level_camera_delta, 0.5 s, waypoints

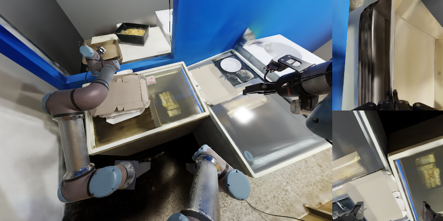R 384 333 260, 2 88 47, -100 1 3, 88. L -646 586 876, -27 67 69, -26 -74 62, 3. Camera 749, -1 89 46, 100 1 0

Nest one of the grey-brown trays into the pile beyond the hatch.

L500504500500500500499
